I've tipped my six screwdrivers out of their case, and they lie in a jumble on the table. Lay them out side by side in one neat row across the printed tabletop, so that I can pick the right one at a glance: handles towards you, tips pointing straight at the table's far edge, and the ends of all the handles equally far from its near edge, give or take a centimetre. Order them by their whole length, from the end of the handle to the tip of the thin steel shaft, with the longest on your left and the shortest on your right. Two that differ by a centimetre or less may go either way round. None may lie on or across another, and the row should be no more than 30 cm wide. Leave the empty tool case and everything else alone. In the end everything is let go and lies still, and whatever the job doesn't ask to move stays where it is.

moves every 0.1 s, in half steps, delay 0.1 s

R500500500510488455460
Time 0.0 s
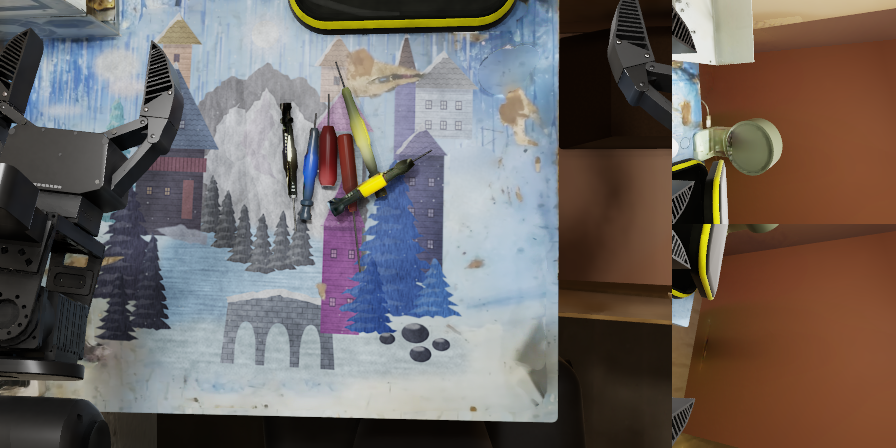C584 R546658302479527594597497522094e570650162 L435656295513525596599499487095e427652152

R500500500520474412460
R491506496520468398460
R491508496518468398460
R474518487500476431468e586456554
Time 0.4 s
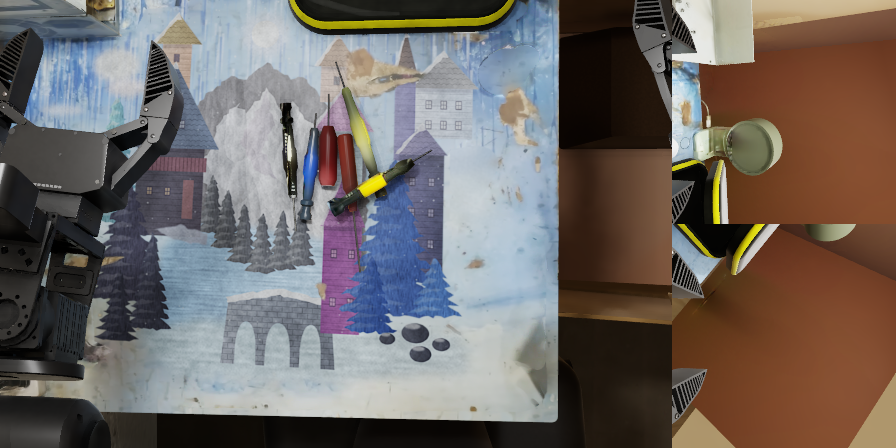C584 R547657303481527594573439532053e589644166 L435656295513525596599499487095e427652152

R460530476482486462478
R444526472478488476490
R444526472478488476500
R443528469476488475500
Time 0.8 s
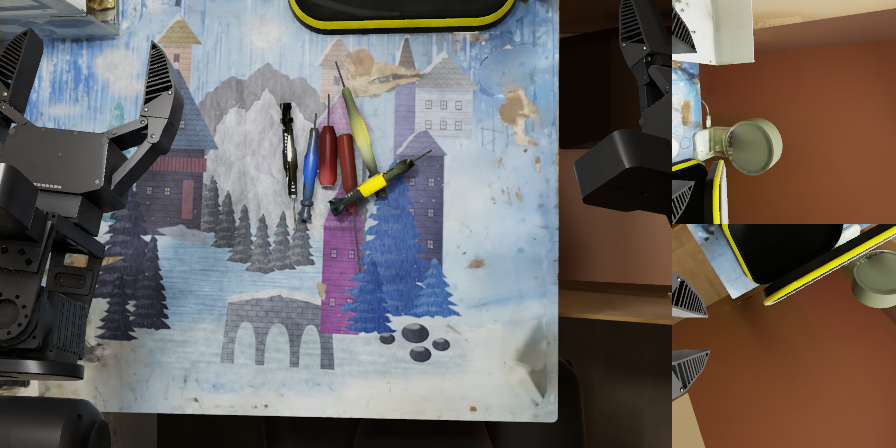C584 R541663299481541589549425545027e599639176 L435656295513525596599499487095e427652152

R443530469476486475500
R442528471478484476500
R444530472478484476500
R444532472478484478500
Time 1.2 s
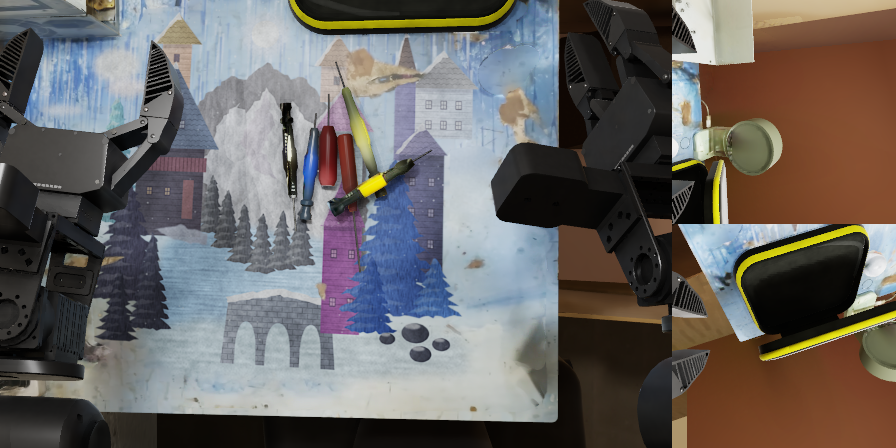C584 R530671291484562577528428564027e598638195 L435656295513525596599499487095e427652152

R446532472476482477500
R446532472476480477500e462492576
R449530477478480478500e456496561
R450538471475482479500
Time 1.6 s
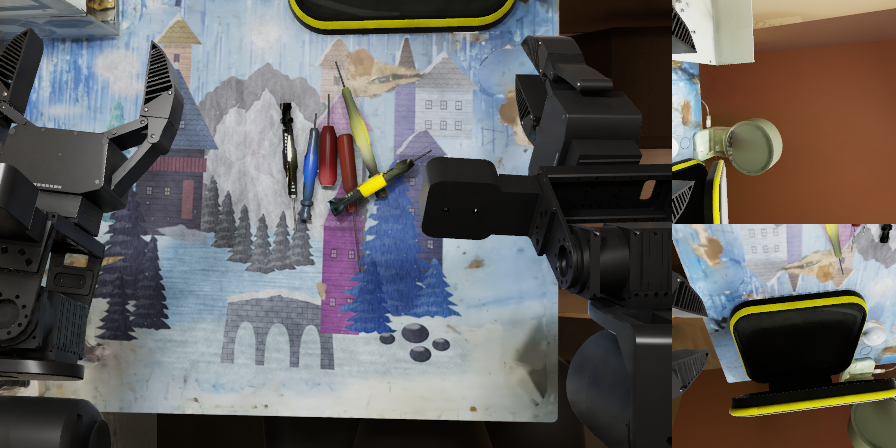C584 R519678285486577562508439579027e592635213 L435656295513525596599499487095e427652152

R452532475477482480500
R452532475477480482500
R452532475477478484500e457508523
R452532473477478484500e457514513
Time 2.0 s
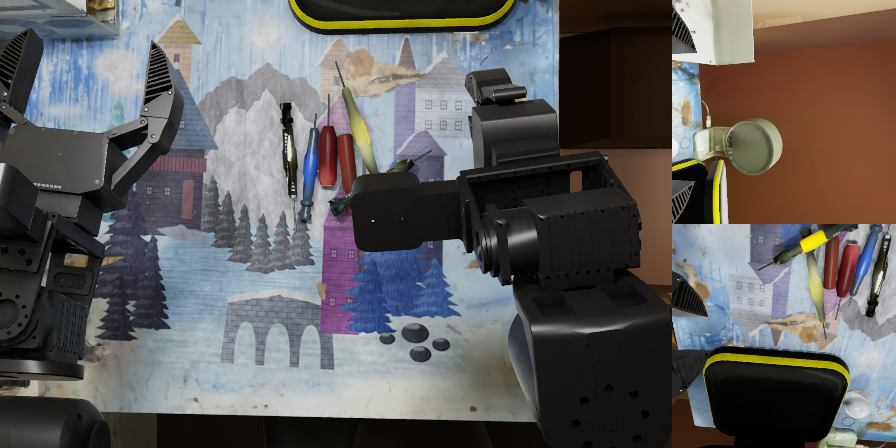C584 R509685278490589544489455588027e583633224 L435656295513525596599499487095e427652152

R454534473474480485500
R454532475474480485500
R454532475474480487500
R456530476475480489500
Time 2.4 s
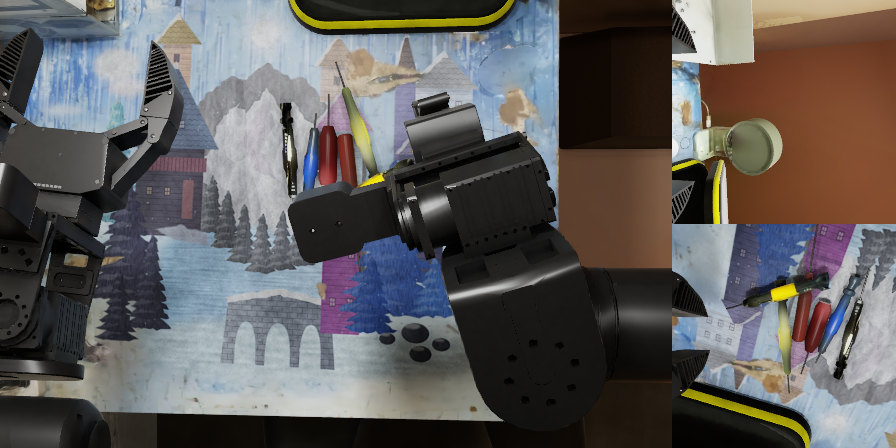C584 R499692272494597525471475592027e575634228 L435656295513525596599499487095e427652152

R465524481481482493500
R472518487485486493500
R485508495492494497500e483480525
R487506496494494499500e487476528
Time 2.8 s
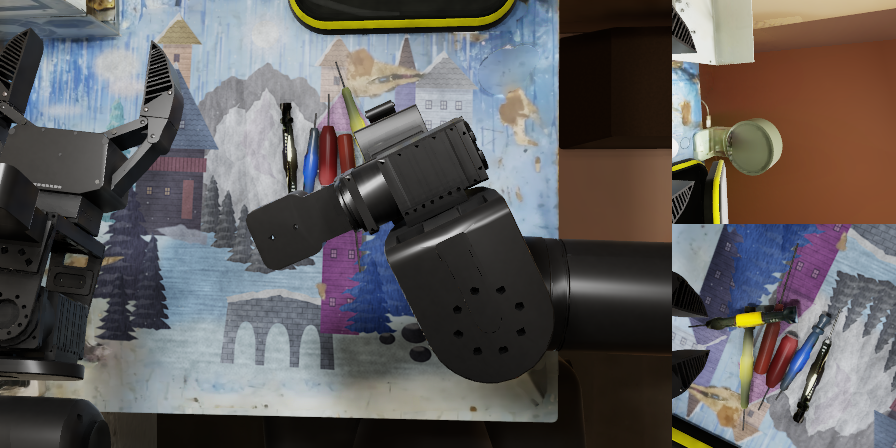C584 R492697267498599511459489591027e568634231 L435656295513525596599499487095e427652152

R487508494492492497500
R485510493492492497500
R487508494492494499500
R489506494492496499500
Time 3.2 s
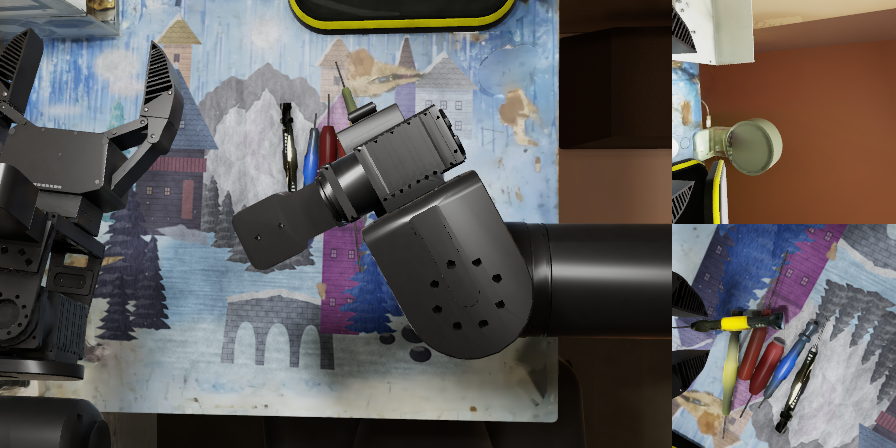C584 R490699265499600505454495589027e565631235 L435656295513525596599499487095e427652152

R489506496494496499500e487482518
R487506496494494499500e486480522
R492504499496496497500
R494502499
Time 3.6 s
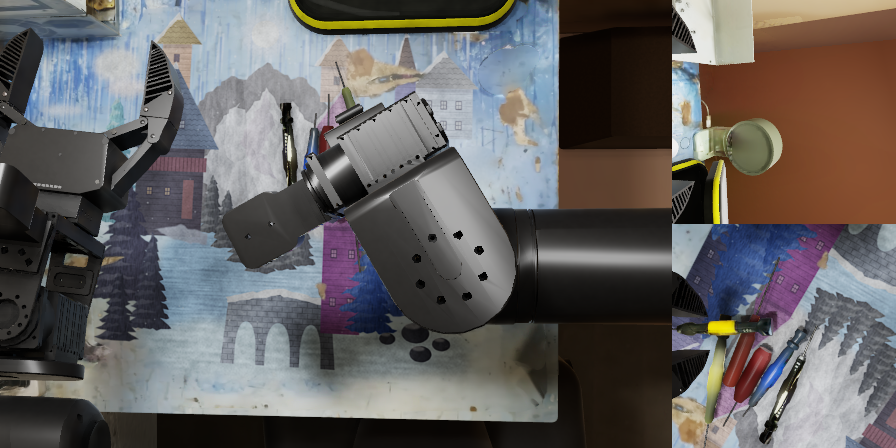C584 R487701264499600500452499587027e563629237 L435656295513525596599499487095e427652152

hold
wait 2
R499506496
R499510494
R499510494
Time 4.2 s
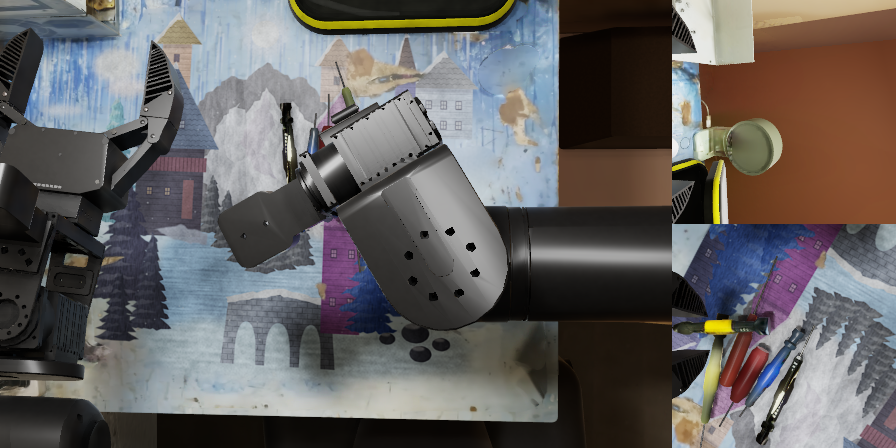C584 R487701264500600500451500587027e563629237 L435656295513525596599499487095e427652152

R499512494
R497512493500498500500e497494506
R499510494e499492508
R500506498
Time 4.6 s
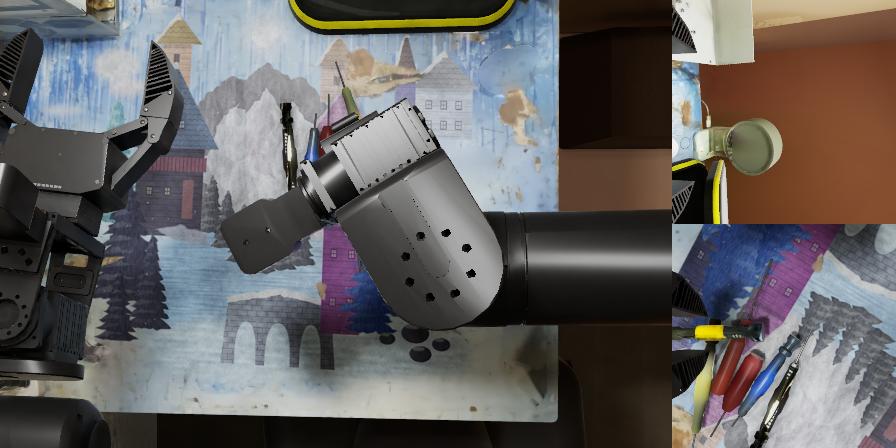C584 R487704263500600499451501587027e562629237 L435656295513525596599499487095e427652152

R499510496
R499510496
R499512496
R498514498
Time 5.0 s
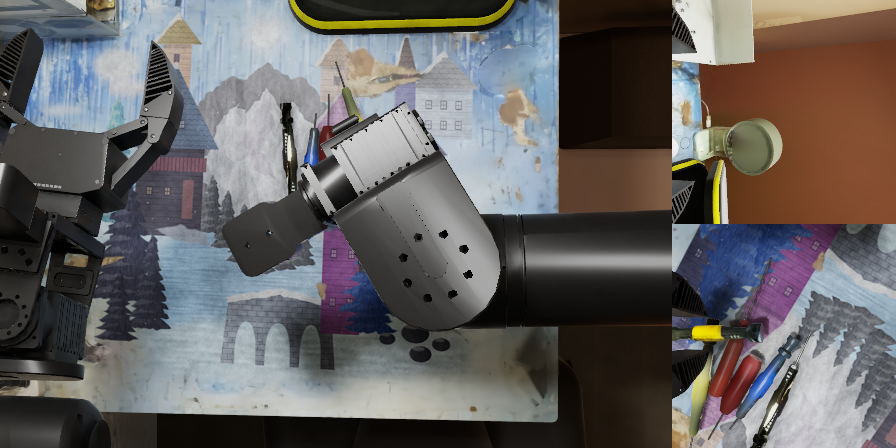C584 R487705262500600500451500587027e562629237 L435656295513525596599499487095e427652152

R499512496
R500512498
R498514498
R500512498
